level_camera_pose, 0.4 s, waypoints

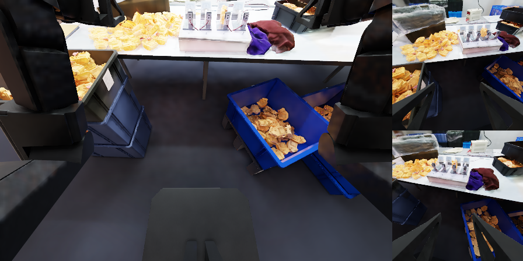R 292 125 410, -17 50 85, 98 -1 20, 59. L -231 124 415, 19 50 85, 98 -1 -21, 87. Base. Camera 935, 0 86 50, 100 0 0
R573531352483550585598499520059 L442531354519550585598499479087 B500500500

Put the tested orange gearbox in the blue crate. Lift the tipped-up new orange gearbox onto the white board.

R573531352483550585598499520060 L442531354519550585598499479088 B520501499
